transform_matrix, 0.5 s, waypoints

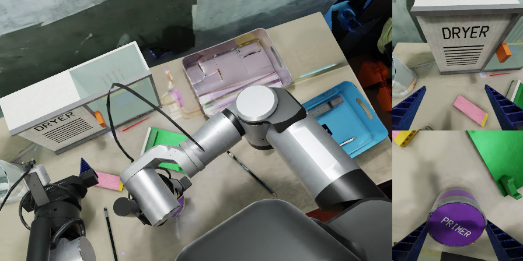R 240 39 62, 1 0 -100, 14 -99 0, 91. L 435 211 192, 79 -14 -60, -16 -99 2, 103. Camera 172 -11 982, 21 -13 -97, -53 -85 0
right matrix: 0.990 0.139 0.007 0.240 0.139 -0.990 0.002 0.039 0.008 -0.001 -1.000 0.062; gripper: 0.091
left matrix: 0.597 -0.164 0.786 0.435 -0.085 -0.986 -0.142 0.211 0.798 0.018 -0.602 0.192; gripper: 0.103

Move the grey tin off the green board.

right matrix: 0.990 0.141 0.007 0.240 0.141 -0.990 0.003 0.039 0.008 -0.002 -1.000 0.052; gripper: 0.103
